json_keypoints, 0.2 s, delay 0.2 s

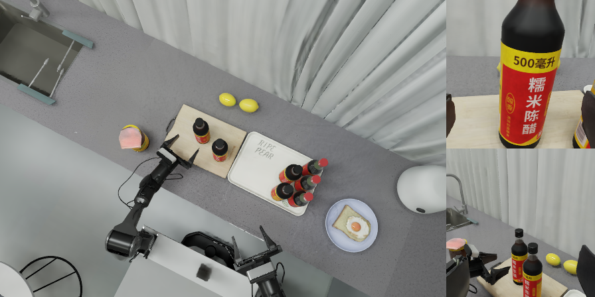R 214 -69 451, 68 73 -6, 73 -69 -1, 79. L 429 277 140, 96 -21 -18, -21 -98 2, 98. Camera 228 19 1418, 19 9 -98, 43 -90 0
{"right": {"points": [131.9, -156.3, 459.0, 178.1, -35.2, 451.6, 250.1, -103.2, 450.7]}, "left": {"points": [313.9, 302.2, 161.6, 417.1, 219.3, 141.8, 441.6, 335.2, 139.0]}}

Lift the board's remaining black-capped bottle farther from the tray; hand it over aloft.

{"right": {"points": [122.8, -148.3, 459.3, 158.9, -23.6, 454.8, 236.6, -85.9, 453.9]}, "left": {"points": [313.9, 302.3, 161.7, 417.1, 219.3, 141.9, 441.6, 335.5, 139.0]}}
